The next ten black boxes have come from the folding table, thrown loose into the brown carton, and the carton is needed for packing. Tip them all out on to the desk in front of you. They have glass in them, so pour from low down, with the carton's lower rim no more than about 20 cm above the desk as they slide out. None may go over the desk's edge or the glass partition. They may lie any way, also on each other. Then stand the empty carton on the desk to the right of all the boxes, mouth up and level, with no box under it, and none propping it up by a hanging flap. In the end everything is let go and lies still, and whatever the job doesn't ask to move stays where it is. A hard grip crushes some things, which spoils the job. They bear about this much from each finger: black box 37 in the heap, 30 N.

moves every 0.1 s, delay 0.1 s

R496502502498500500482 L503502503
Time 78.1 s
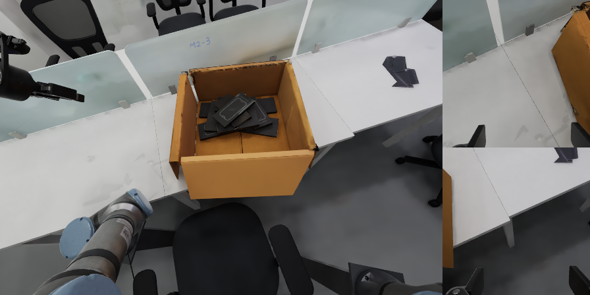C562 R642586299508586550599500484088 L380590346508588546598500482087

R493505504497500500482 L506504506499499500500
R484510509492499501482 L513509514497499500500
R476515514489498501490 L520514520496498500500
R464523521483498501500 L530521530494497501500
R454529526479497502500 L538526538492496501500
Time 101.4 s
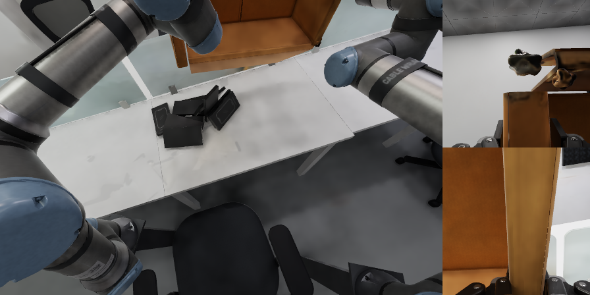C562 R582568418479535591598512518027 L471495396486470595598512518050

R567510483473493493490 L545538557468493492490
R569519483473493493490 L545555553468492492490
R570529484473493493490 L546574546468492492490
R571537485473492493490 L546587542469491492490
R571546486474493493490 L546601535469492492490
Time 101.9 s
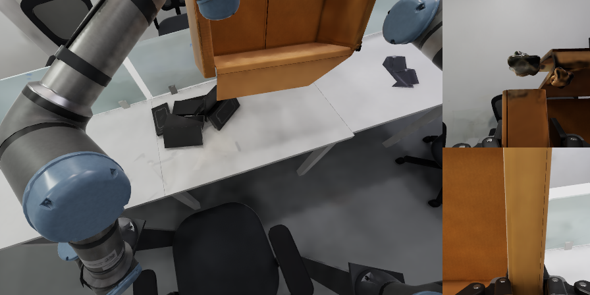C562 R603570414478560577597509521028 L484506414479504598597510521050

R570552487474493493490 L547610531470492492490
R568557488475493493490 L546618525471493492490
R566561489476493493490 L545622521473493492490
R562565490477494494490 L544625516474493492490
R559567491478494494490 L543627512475494492490
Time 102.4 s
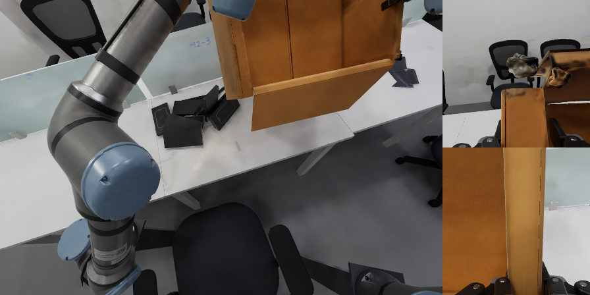C562 R624584410479579558596507525028 L497539424473536590596508525050

R556570492478495494490 L542628509476495493490
R554571493479496494490 L541630507477495493490
R551573495480496494490 L540630505478496493490
R549574496480497494490 L539630504479496493490
R546575498480497494490 L538628503480497493490
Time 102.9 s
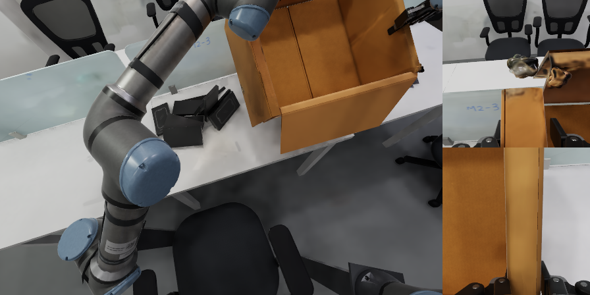C562 R641604409483591539596506529029 L510576427473559576596507528051

R544575499480497494490 L537627502481497493490
R541574499481498494490 L535623501482498493490
R537573500482498494490 L533619501483498493490
R532570500484499494490 L529611502484498494490
R529568500485499495490 L526605502486499494490
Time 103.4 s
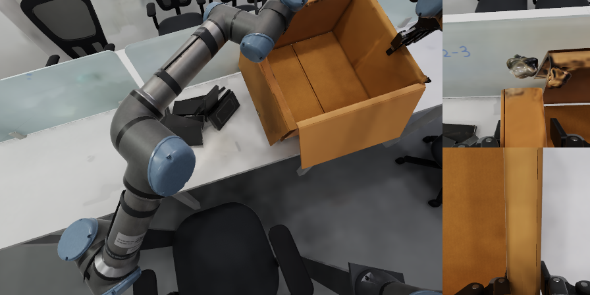C562 R655626409490598519595504530029 L521616428477575562595504530051

R523563500488500496490 L522592503488499496490
R519558500490500497490 L518581504491500497490
R514550500493500498490 L514564505494500498490
R511543501495501499490 L511551506496501499490
R507534500 L508537506
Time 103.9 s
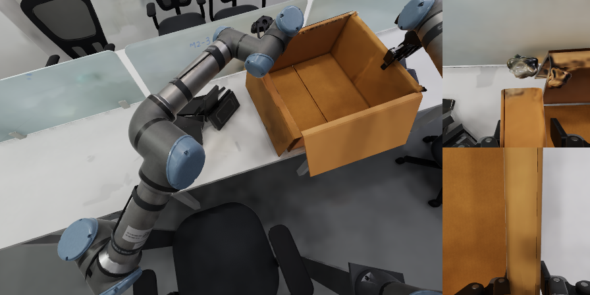C562 R660641409494599509595503530029 L527639429480582554595504530051

R506528500 L506528505
R504521499 L504518504
R502515499 L503511503
R502511498 L502507502
R501509498 L502504501
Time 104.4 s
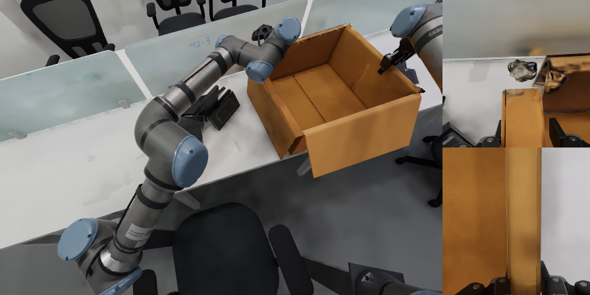C562 R662647410495600508595502530028 L528646430481583552595504529049

R501508498 L501503501
R501506498 L501502500
R500503499
hold
hold
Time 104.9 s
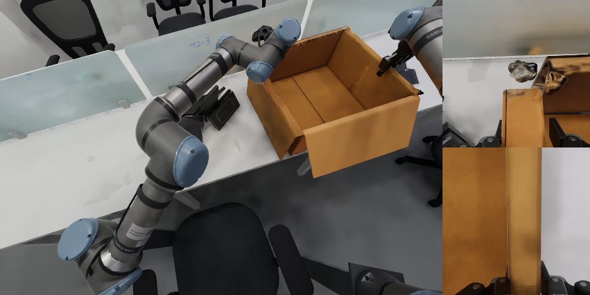C562 R662649409494600507596503529028 L528647430481583552596504529049

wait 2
R500498500
R500498501
R500499501501500500540 L500500500500500500539
R500499501501500500540 L500501500500500500539
R501494499501500500540 L501497497500500500539
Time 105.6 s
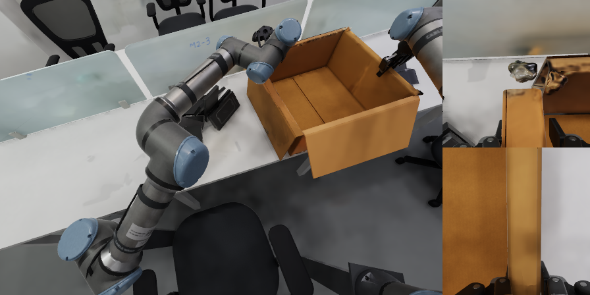C562 R662650409494600507596503529028 L528647430480583552596504529049

R501489497501500500540 L502493493500500500539
R503479491500500500540 L505483484500500500538
R505470487500500500538 L508475475500500500524
R507456481500500500524 L512463463500500500509
R509443476500500500520 L515454453
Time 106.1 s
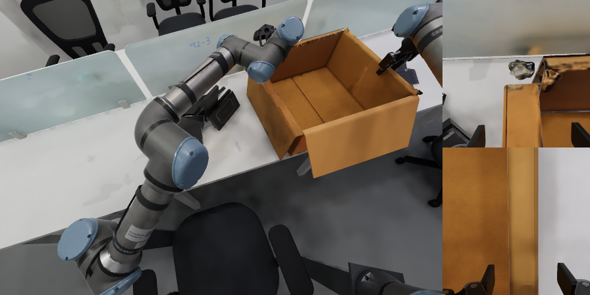C562 R662645408494600507596503529072 L530644427480583553595504529087

R510434472500500500512 L517447446
R511429470 L518442442
R511433472 L517445445
R510439474 L515450450
R508451479 L512459460
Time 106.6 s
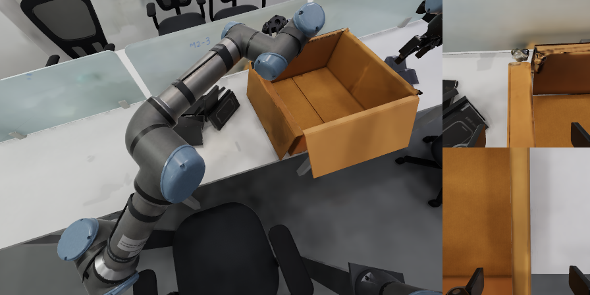C562 R666627400495600507596503529088 L535629412480583553595504530087

R506462484 L509468469
R504475489 L506478479
R502485493 L504486487
R501492496 L502492493
R500496498 L501495496
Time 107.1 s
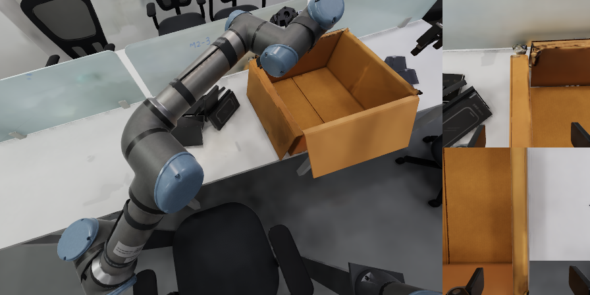C562 R667616396495600507596503529088 L538621403480583553595504530087

R500498499 L500497498
L500497499
L500498499
hold
hold
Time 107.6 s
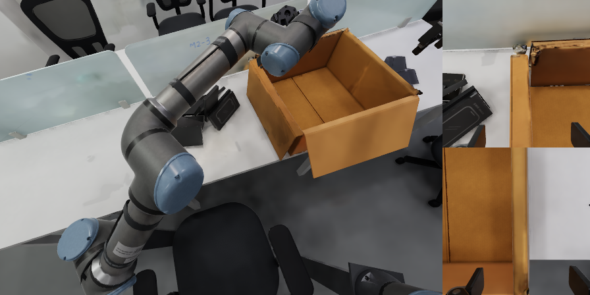C562 R667615395495600507596503529088 L538620403480583553595504530087

hold
hold
hold
hold
hold
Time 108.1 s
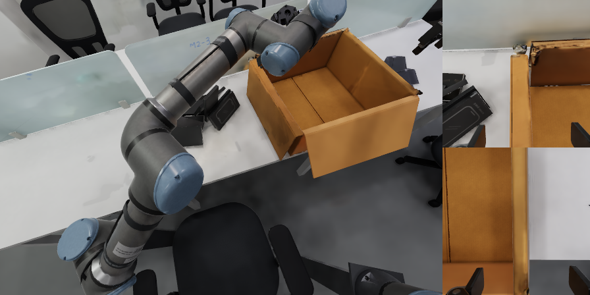C562 R667615395494600507596503529088 L538620403480583553595504529087

hold
hold
hold
hold
hold
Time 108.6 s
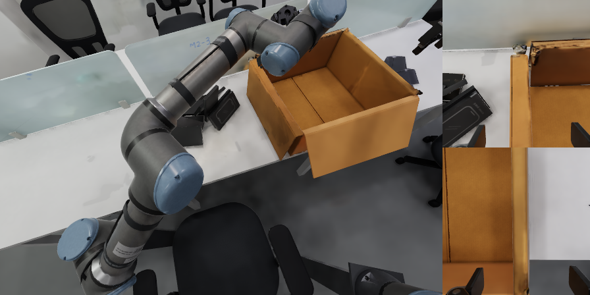C562 R667615395494600507596503529088 L538620403481583553595504529087

hold
hold
hold
hold
hold
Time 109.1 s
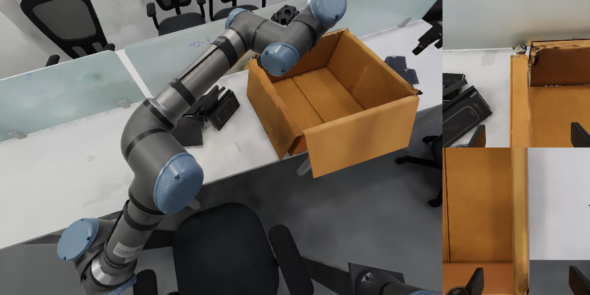C562 R667615395494600507596503529088 L538620403481583553595504529087

done
